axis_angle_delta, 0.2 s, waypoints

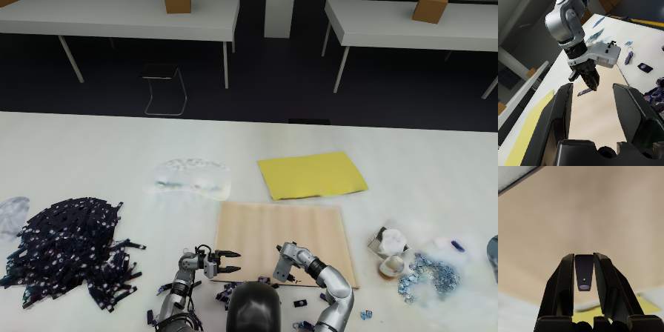R 353 -114 77, 27 -8 -96, 42 91 4, 17. L 284 72 177, 6 -100 0, -74 -5 -67, 37. Camera -101 22 1073, 68 4 -73, 8 -100 2

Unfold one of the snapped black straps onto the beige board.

right position: 1.6 -1.7 0.8; rotation: -0.76 -0.64 -0.13 6.3; gripper: 0.0
left position: 0.0 0.0 0.0; rotation: 0.26 0.64 -0.72 0.1; gripper: 3.8
